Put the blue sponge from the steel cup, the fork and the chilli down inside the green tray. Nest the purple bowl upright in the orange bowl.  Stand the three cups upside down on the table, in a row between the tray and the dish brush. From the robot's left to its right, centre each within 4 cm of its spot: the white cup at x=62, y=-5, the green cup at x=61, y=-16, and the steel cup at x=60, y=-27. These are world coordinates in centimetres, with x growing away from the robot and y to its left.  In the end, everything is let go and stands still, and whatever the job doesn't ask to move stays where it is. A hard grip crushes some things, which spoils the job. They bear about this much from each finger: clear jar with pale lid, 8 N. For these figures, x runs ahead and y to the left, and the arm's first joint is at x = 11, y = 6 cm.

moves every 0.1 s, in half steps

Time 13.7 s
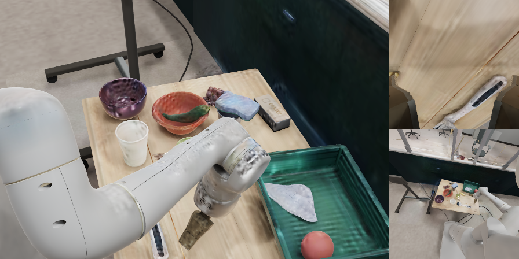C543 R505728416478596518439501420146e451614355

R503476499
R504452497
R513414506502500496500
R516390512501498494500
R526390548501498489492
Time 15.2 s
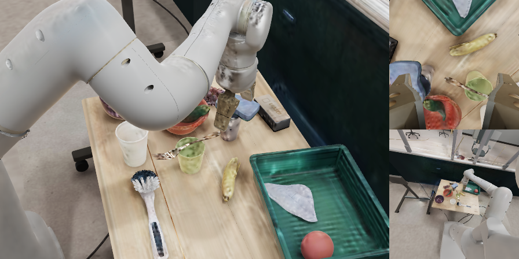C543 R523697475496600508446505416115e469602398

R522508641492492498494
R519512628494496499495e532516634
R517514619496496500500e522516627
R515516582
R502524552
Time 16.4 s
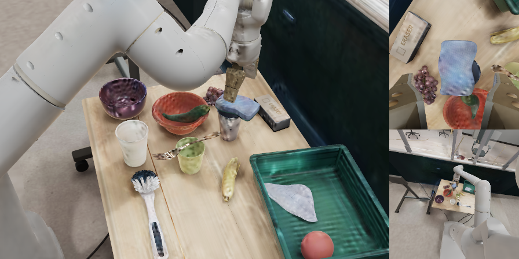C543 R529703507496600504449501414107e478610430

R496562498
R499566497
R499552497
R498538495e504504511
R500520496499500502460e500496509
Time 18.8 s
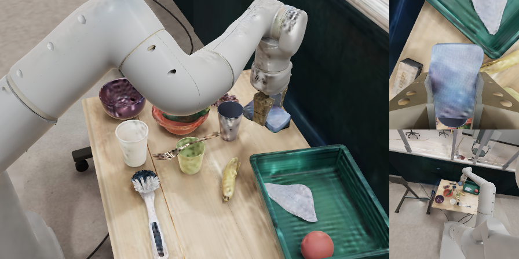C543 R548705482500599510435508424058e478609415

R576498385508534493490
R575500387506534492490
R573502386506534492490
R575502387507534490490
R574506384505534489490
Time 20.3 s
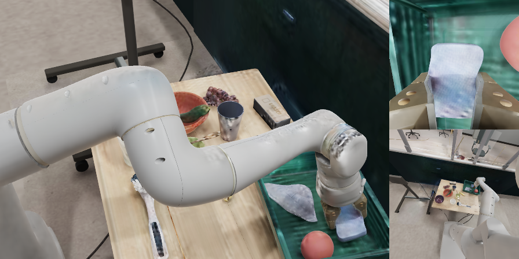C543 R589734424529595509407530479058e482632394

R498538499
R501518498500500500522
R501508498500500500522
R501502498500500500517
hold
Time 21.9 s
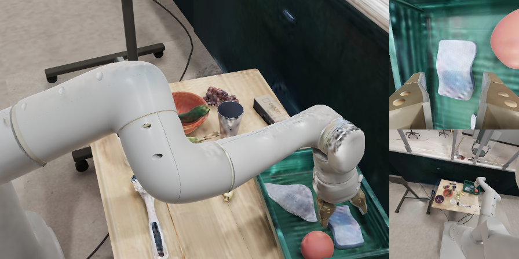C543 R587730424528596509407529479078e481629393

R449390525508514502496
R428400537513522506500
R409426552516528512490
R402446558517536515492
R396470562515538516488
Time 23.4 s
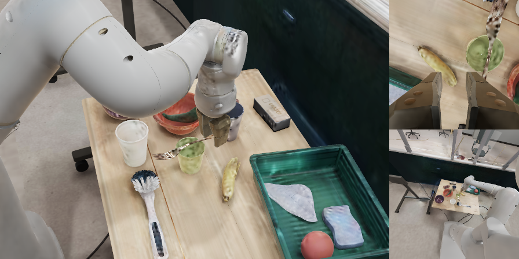C543 R510709468505600506438499578031e462591395

R409504563496512503500e497488530
R438510542
R461516526
R483512512
R492504507
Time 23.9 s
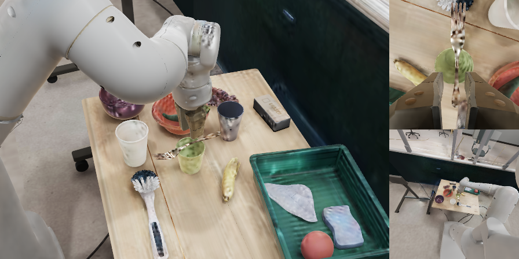C543 R498711475504600504441499581029e463590399

R498500504
hold
R498500504
R498500504
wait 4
R500520500
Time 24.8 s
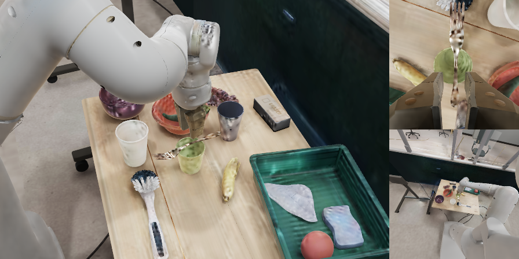C543 R498712476505600505441499581029e463591400

R500540500
R497556496
R499560497
R499548497
R497534496
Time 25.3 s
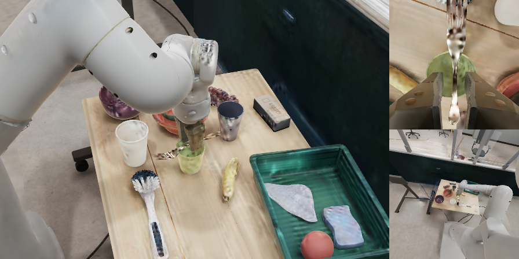C543 R498723476505600505441499580029e468596402

R500516496498502499471
R502506496498502499471
R501500498500500500487
R502500496500500500495
R502500496500500500495
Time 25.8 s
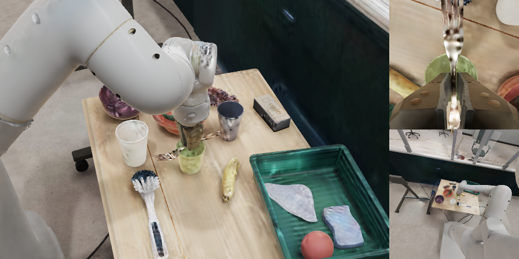C543 R498725476505600504441499581006e468596402

R502500496500500500495
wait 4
R500476500
R503452499
R529424489500496500495
R553408476501492498495
R588426457501484498496
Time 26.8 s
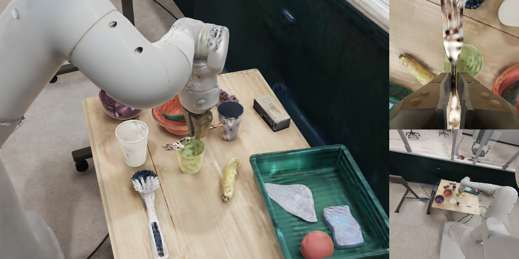C543 R505710472504600504435499576005e464592398

R608450444501476498495
R615478439501474498495
R614492436500472500496
R614502436499472502495
R616506437500472500496
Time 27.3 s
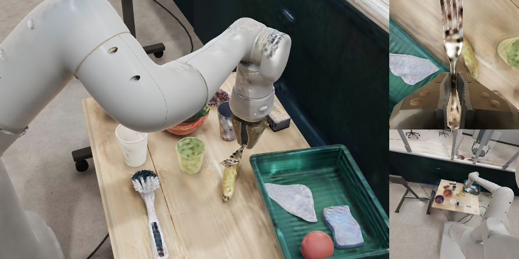C543 R535704455504600505416500554005e468599395

R612516440500472500496
R611526442500472500496
R602554448500472500496
R591576452499474502496
R561594469498482504496
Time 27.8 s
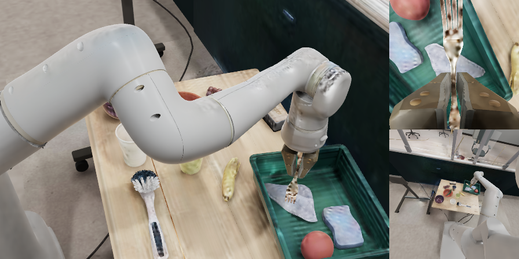C543 R561715441503600506405501530005e479616399

R536602484499490502496
R515590496
R504576497
R502554501
R499540502
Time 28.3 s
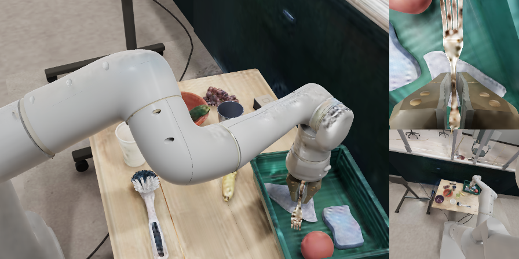C543 R565734439502600506404500527005e483629401

R501520503498500499523
R501506503498500499523
R500500504500500500516
hold
hold
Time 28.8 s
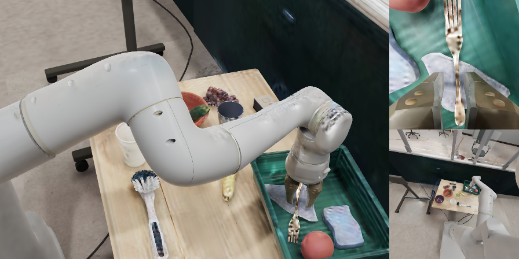C543 R565735439502600506404500527027e484629402

hold
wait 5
R500478500
R500456500
R498418504
R494394508501498498500
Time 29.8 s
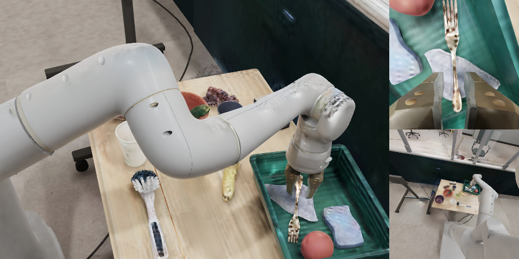C543 R564727440501600505404500527027e483626402

R480384524502486496500
R464388539502474496500
R445410556503462495500
R436430567501452494500
R428454570499448493507
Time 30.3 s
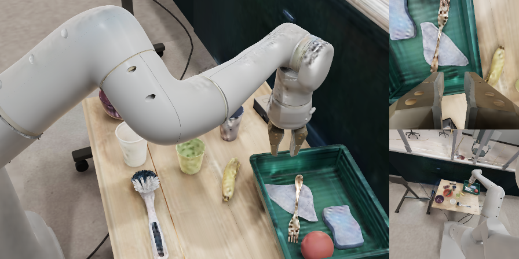C543 R550703453503600507400503495029e474606400

R425470575499448493507
R421484578499446493506
R423490579499446493500
R421494580496446494500
R421494580494446493500
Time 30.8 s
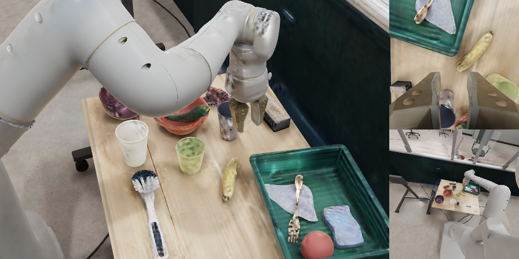C543 R530701473505600506415507448036e469597403

R420494582494446493505
R420496582494446493505
R420496582494446493505
R420496582493446492500
R420500582492446494500
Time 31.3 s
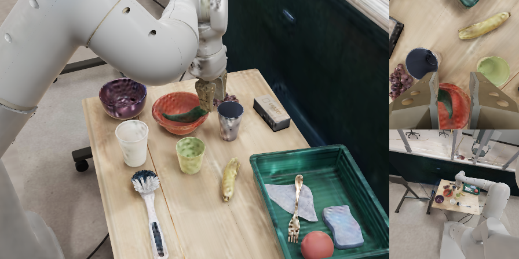C543 R509701493508600503450507414043e467592412

R419502584491446496500
R419514584489450495505
R416522584489454495505
R430544569493466497500
R447562552496478498500
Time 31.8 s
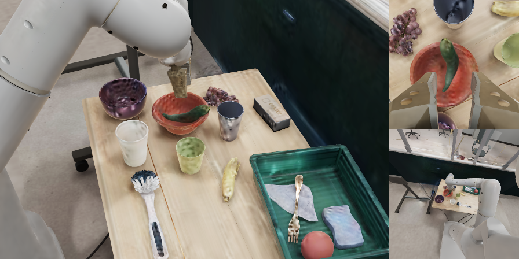C543 R492706510512599500484501401047e468593427

R470560526497488501500
R487550509497494501500
R498528499
R499510497
hold
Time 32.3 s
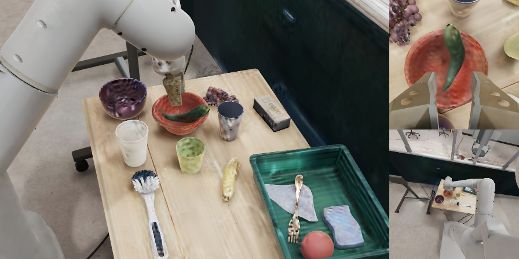C543 R488715514512599499490500401047e471598434

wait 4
R504520500
R509538500
R509564500
R509576500
R507572499
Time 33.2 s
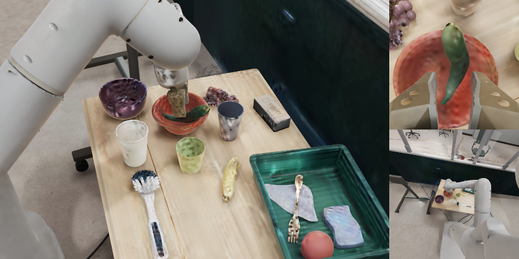C543 R490728514512599499490500400047e474604437

R509562500
R506544501
R503532499
R502516501500500500460
R500508500500500500460
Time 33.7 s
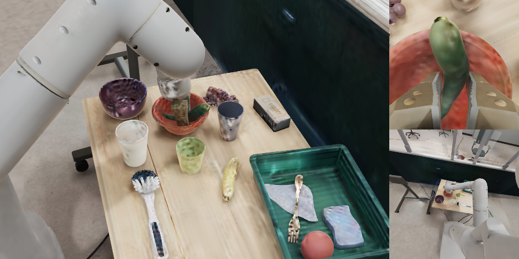C543 R492736514512599499490500400029e477609439

R499502502500500500468
R500502500500500500475
R500502500500500500476
R500502500500500500476
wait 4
R500478500
R500454500
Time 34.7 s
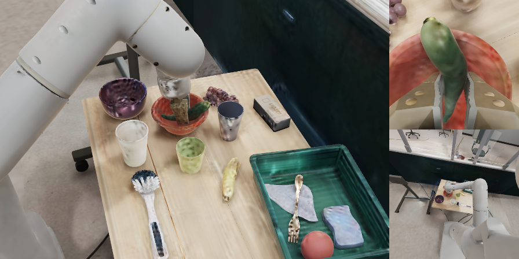C543 R492736514512599498490500400025e477609439

R508416497502504501490
R517392492503508499490
R548390474506516496490
R570398458506522496490
R591428437507532494490
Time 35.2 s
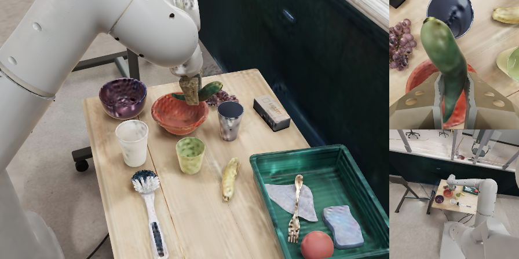C543 R502711507513599500477503403025e471597427

R602452433510540493490
R605476426509542495490
R605486426509540495490
R604496423511540496490
R604498423511540496490
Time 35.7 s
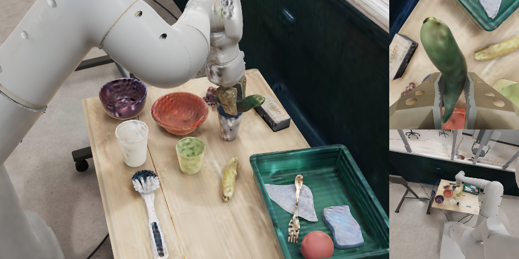C543 R529706490518598503444513418025e471597415

R604500423511540496490
R604500425511540496490
R604500425512540497490
R604502425512540497490e516540470
R604504423512540497490e519544474
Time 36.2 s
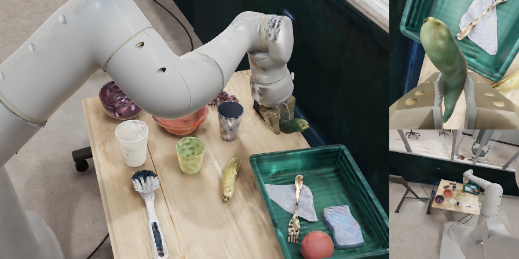C543 R557706472524597506420523445025e475605408

R602508424512540497490
R601520426512540497490
R597532429514538498490
R585560436512532499490
R576580441510526498490
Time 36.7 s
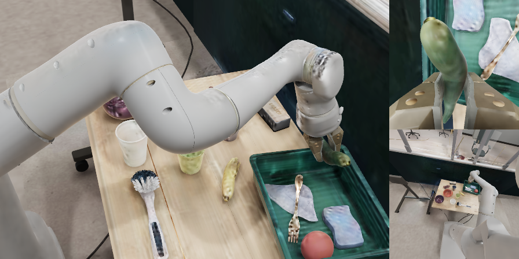C543 R582714455529595509408531476025e481619406

R546596462506516501490
R526598477504510502490
R511586492
R501572498
R500548500
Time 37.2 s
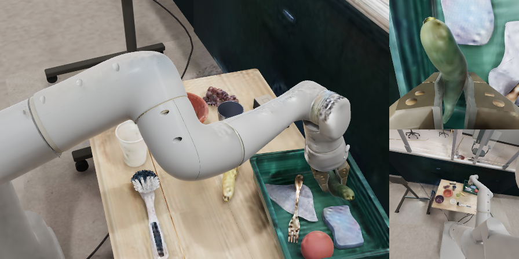C543 R587735451530595509406531483025e486634408

R500534500
R502514501500500500525
R499504502500500500525
R502496501500500500519
R500496500
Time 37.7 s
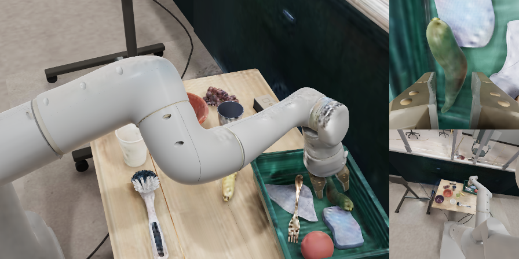C543 R588738450529595509406531483048e486637408

R499496502
hold
R501496503
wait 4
R496476500
R492452498
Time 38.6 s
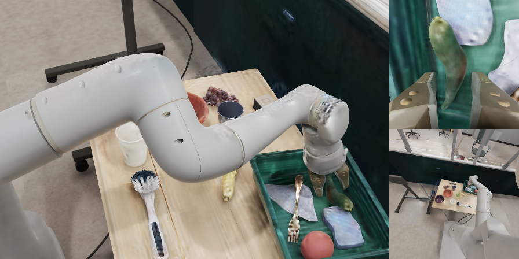C543 R587737451529595509406530483048e486635408

R476416504
R461396508500498500500
R435400525498488499500
R412416538497482501500
R393444549498470504500
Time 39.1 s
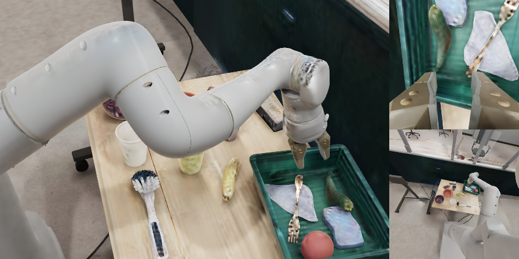C543 R569715458526596510408528472048e478615402

R390462550497462505500
R388482551495458506500
R388490556495456506500
R387494558495456506500
R387496558495456506500
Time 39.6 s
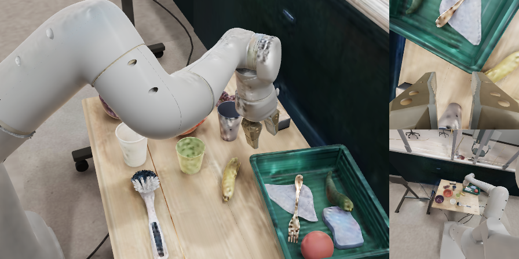C543 R539712472515598514425520437048e471603399

R387496558493456506500
R387496558493456506500
R385496561493454506500
R385498561494454504500
R385498561494454504500
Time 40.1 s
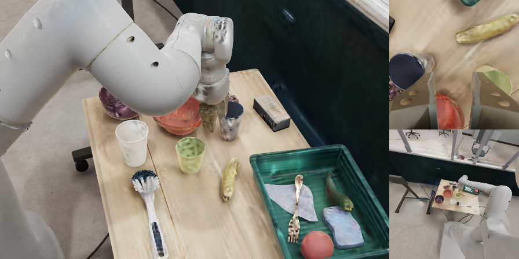C543 R510712486505599511456512411048e469598403

R383498560493454506500
R383498562493454506500
R383500562494454504500
R383500560492454503500
R383498560492454503500
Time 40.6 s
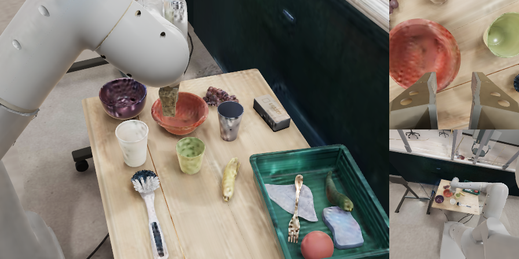C543 R480712501498600505496505400048e468596415

R382500564494458504496
R379502565494462504500
R386506559495472502500
R395510555497482501500
R428518537500490500500e507520552
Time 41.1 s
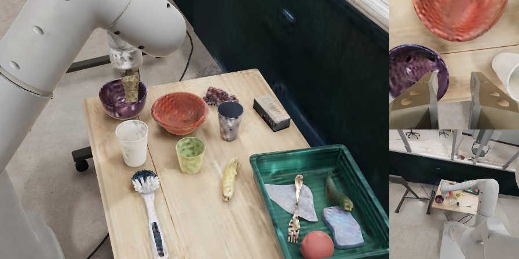C543 R454712514495600500519501402045e469596431

R454522523500494500500e510522536
R479516508
R492506503
hold
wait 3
R498524499
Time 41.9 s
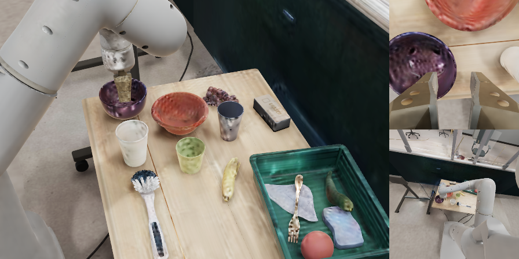C543 R449715517495600500522501402045e470598436

R500546500
R499562497
R499564497
R499552497
R498538499
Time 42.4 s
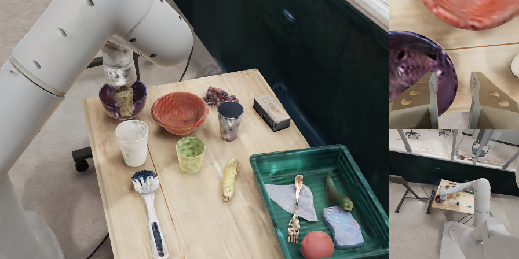C543 R449729517495600500522501402045e473606440

R500520500499500502460
R501508498499500502460
R500500500500500500471
R500500500500500500491
R500500500500500500494
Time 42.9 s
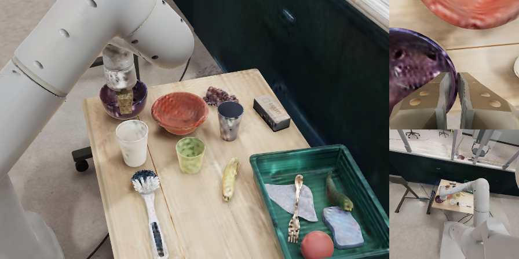C543 R449730517495600499522501402007e474607441

R500500500500500500494
R500500500500500500494
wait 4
R500478500
R500456500
R513420500
R523398498
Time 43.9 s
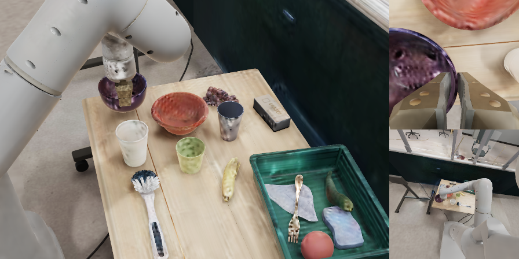C543 R449722516494600498523500403007e472602438

R558400485
R585414474
R611448461
R621476457
R619508454
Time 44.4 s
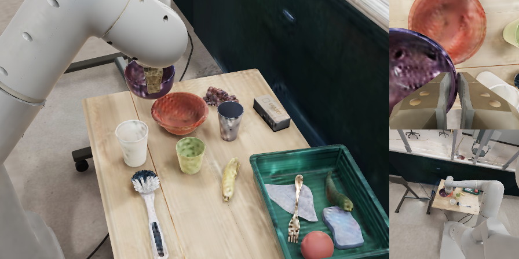C543 R473705508495600499524501403007e469596422

R613526456
R588550464
R564566472
R533570487
R515564492
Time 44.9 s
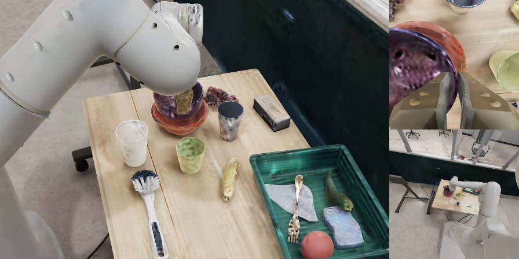C543 R490719501495600500522501403007e474603419

R504548497
R500536500
R499518502500500500522
R500506500500500500522
R500500500500500500515
